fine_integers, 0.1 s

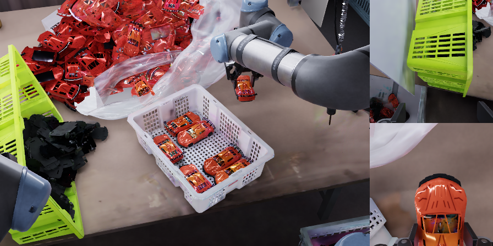R 681 -421 125, -1 0 -100, -31 -95 0, 57. L 373 363 425, 49 0 -87, 1 -100 0, 87. Camera -219 214 1095, 62 -29 -73, -42 -91 0
68116,-42142,12491,-30999,4907,96,5735,37305,36282,42527,-30344,-82,-7994,8711

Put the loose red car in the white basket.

62911,-33790,15795,-29339,11124,87,2950,37306,36283,42530,-30343,-83,-7994,8720
